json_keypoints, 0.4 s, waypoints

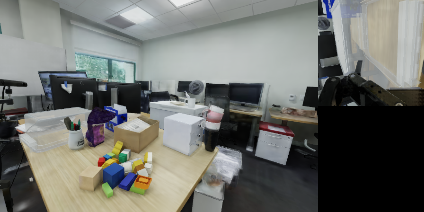R 212 294 92, 93 -3 -36, -36 1 -93, 90. Camera 130 -592 351, 81 56 -18, 57 -82 4
{"arm": {"points": [99.8, 297.7, 135.5, 231.5, 293.8, 143.2, 191.5, 294.7, 40.7]}}

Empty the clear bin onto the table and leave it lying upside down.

{"done": true}
